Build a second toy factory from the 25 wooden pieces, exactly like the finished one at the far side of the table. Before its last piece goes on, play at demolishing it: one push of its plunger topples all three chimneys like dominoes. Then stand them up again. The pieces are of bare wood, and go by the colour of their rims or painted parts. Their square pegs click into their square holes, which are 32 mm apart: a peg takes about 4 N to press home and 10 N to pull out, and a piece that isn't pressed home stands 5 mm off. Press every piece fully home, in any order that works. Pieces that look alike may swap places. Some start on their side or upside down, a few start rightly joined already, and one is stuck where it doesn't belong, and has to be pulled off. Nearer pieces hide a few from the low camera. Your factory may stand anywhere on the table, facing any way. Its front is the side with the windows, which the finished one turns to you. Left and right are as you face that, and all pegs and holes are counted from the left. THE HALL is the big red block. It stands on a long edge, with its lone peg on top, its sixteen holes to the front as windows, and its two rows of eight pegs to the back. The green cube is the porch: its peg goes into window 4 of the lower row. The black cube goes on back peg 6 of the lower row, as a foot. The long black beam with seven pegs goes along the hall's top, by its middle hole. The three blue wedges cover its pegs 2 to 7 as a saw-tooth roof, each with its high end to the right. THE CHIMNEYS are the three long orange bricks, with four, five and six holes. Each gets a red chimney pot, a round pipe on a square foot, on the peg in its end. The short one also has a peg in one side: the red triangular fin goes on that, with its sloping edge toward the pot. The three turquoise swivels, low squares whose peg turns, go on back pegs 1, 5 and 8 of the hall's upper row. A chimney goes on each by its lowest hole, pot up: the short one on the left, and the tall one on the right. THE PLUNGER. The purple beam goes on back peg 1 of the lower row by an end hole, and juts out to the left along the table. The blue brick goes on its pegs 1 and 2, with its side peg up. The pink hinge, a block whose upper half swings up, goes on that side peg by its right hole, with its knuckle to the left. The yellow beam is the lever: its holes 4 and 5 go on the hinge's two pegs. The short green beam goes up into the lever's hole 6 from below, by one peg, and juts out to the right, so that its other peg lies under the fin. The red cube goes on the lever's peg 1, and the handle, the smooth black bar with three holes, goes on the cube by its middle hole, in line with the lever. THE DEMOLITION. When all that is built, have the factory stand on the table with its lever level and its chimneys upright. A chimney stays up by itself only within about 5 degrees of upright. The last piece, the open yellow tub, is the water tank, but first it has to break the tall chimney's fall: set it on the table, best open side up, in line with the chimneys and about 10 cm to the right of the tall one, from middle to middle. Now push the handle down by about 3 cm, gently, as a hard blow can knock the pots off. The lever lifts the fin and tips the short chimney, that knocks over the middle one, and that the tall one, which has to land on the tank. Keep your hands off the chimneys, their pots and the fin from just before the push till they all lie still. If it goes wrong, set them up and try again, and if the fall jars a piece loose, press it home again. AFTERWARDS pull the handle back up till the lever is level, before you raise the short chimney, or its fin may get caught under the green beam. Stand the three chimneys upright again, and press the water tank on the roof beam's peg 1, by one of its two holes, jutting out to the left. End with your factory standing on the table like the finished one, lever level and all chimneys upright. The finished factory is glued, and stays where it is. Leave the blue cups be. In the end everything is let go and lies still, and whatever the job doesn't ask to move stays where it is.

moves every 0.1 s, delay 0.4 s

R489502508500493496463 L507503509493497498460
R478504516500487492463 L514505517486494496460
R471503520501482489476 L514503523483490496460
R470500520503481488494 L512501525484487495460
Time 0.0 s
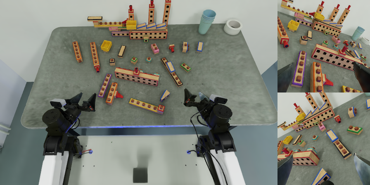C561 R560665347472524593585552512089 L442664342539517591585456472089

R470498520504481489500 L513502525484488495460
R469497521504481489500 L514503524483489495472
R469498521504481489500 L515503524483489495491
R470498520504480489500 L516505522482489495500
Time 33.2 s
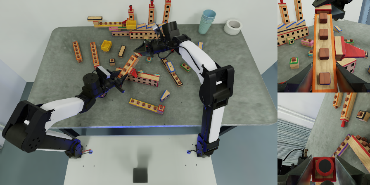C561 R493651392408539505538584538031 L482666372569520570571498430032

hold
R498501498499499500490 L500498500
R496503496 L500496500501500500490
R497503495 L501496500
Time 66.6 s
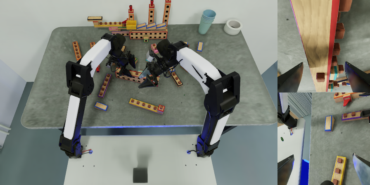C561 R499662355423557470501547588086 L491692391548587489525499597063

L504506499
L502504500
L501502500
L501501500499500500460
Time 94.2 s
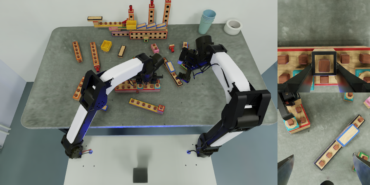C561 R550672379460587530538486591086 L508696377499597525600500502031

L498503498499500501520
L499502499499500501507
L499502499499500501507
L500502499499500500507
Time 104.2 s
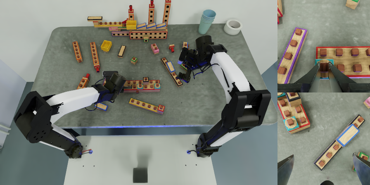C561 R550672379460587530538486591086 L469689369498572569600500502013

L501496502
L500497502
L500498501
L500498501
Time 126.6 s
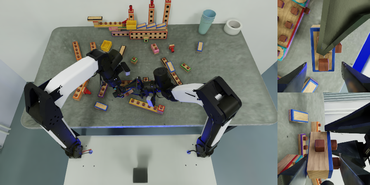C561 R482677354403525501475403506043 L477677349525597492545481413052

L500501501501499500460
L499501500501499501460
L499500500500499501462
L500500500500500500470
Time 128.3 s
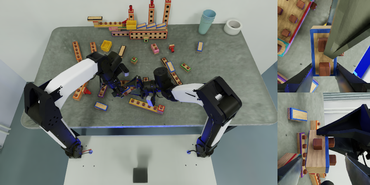C561 R483676355403525502476403506063 L474681350522597495555484418031

R523497507497505497500 L485503506500488504490
R526495512496507496500 L484503506500487504490
R525494514496508496500 L484504506500487504490
R525494516496509496500 L484504506500487504490
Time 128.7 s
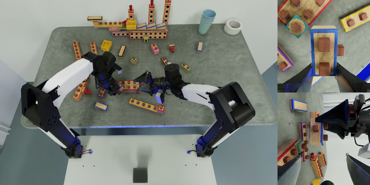C561 R495672359404526509475404508066 L465683352516599498572487432031

R526493518496511496500 L482504507500486504490
R524493517497510496500 L484504506500487504490
R512497508497505497500 L482505507500486505490
R504502501 L479507508500483506490
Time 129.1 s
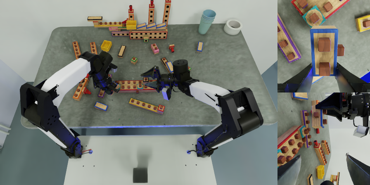C561 R504669364406530517472405515066 L460684354511599499582490444031

R500502498 L477510508500483506490
L480511507500485505490
L485510506500488504490
L490506505500492503490
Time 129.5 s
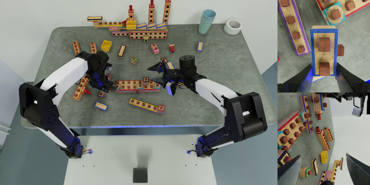C561 R511666370410535526470407521066 L454685356506600500591495459031

L494505503500496502490
L495506502
L495507502
L495507502
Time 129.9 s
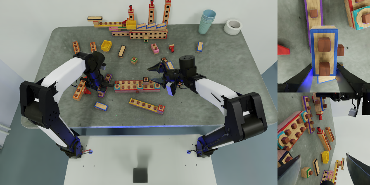C561 R511667370410535526470407522066 L448688358501600500597499475031

L496507502
L496507502
L496507502
L496507502
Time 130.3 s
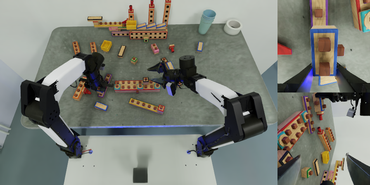C561 R511667370410535526470407521066 L447690358500600500597500477031

L497505502
L497503502
L498502501
L498501501
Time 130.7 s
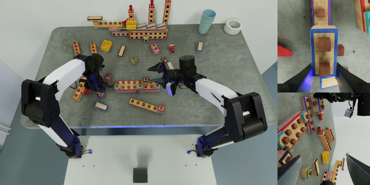C561 R511667370410535526470407521066 L446692358500600500597500477031

L498501501
L498501501
L498501501
hold
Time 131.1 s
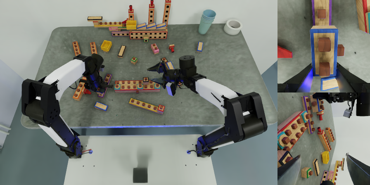C561 R511667369410535526470407521066 L445693359500600500597500477031

hold
hold
hold
L500503499
L499506499
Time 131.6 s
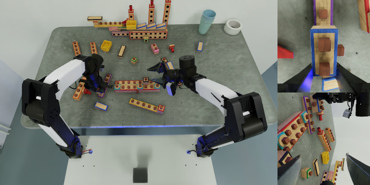C561 R511667369410535526470407521066 L445694359499600500597501477031

L499507499499499499490
L500506500
L501503499
L501501499
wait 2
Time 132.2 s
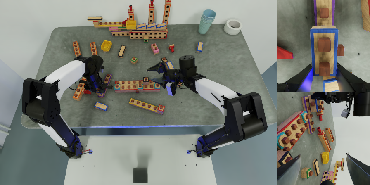C561 R511667369410535525470407521066 L445695359499600500597501477031

L502501499
L502502499
L502503500
L501503500
L501504500
L501505500
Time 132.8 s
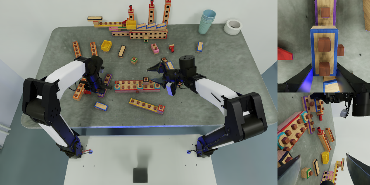C561 R511667369410535525470407521066 L444696359499600499598501478031

L501505500
L501506501
L501507499
L501508498498500500490
L500511497496500501490
L499513495495500501490
L500500500500500500490
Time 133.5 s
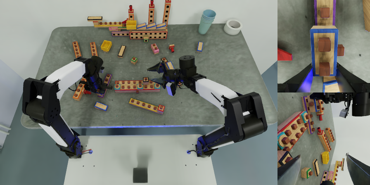C561 R511667369410535525470407521066 L444697359500600500598500478032

L500500500500500500490
hold
hold
hold
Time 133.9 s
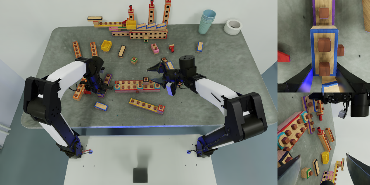C561 R511667369410535525470407521066 L445698359500600498598499478032

L499502499499500501490
L499505497498500501490
L499506496497500501490
L498508495497500502490
L498510495497500502490
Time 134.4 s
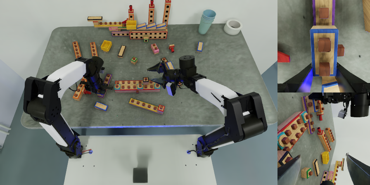C561 R511667369410535525470407521066 L445698359500600498598500478032

L498510495497500502490
L498510494496500501490
L498510493495500502490
L497510492495500502490
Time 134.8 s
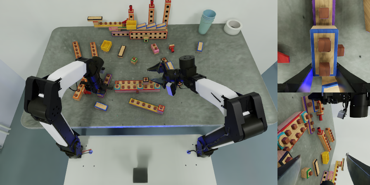C561 R511667369410535525470407521066 L445698359500600498597500478032

L497512491494500502490
L497513489493500502490
L500500500500500500490
L500500500
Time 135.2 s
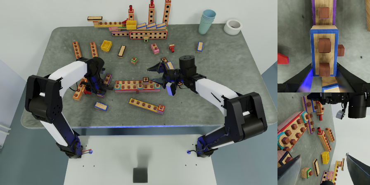C561 R511667369410535525470407521066 L445699358499600496598500478032

L499502498
L499503497
L499503497
L499502498
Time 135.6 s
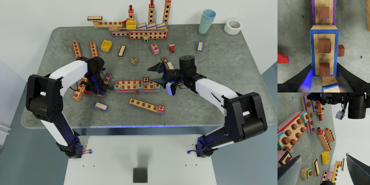C561 R511667369410535525470407521066 L445699358499600495598500478032

L499502498
L499502498498500501524
L500502498498500501524
L500502499499500500520
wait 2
L500498501
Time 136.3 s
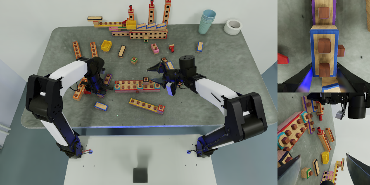C561 R511667369410535525470407521066 L445700358499600495598500478042

L500498501
L501485504
L502472507
L505472518
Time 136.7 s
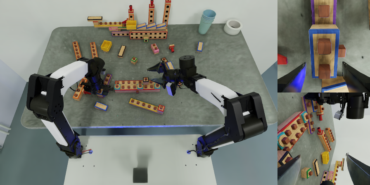C561 R511667369410535525470407521066 L445701358499600494598500478054

L507480525500500500500
L505491519
L505498520
L506502524500500500500
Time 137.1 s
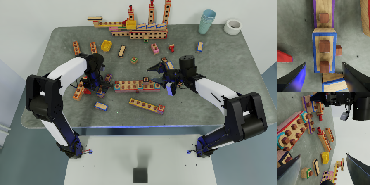C561 R511667369410535525470407521066 L445695360499600496598500478054

L507504525
L504503517
L503505513
L503507511
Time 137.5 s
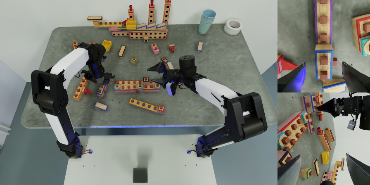C561 R511667369410535525470407521066 L448690371500600497598500478054

L503508511500500500500
L502507508
L502505508
L502505508
